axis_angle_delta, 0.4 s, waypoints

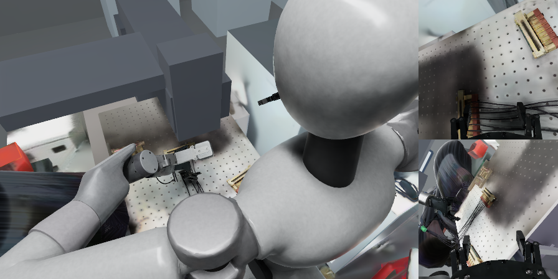R 427 -245 141, 23 93 -27, 60 -36 -71, 70. L 348 85 92, 25 -68 -69, -88 13 -46, 69. Camera -132 297 816, 56 -32 -76, -49 -87 0

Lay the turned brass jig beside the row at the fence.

right position: 0.0 0.0 0.0; gripper: 7.0
left position: -6.3 -11.0 1.9; rotation: -0.66 0.70 0.28 26.2; gripper: 7.0
